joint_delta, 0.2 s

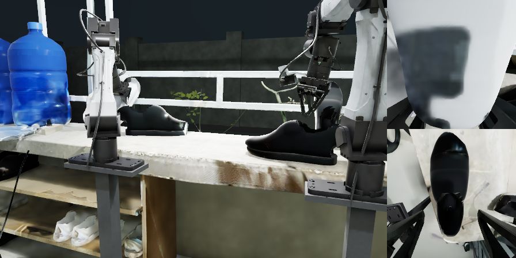R joints 17 87 72 -71 -9 -63, 256 -196 143, 2 17 -99, 99 -17 -1, 98. L joints 34 128 112 -41 11 25, 488 585 122, 55 14 -82, 12 -99 -9, 68. Camera -623 -182 241, 92 35 -18, 35 -94 0

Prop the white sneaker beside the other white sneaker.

R500500500500500500501 L500505491507488494459
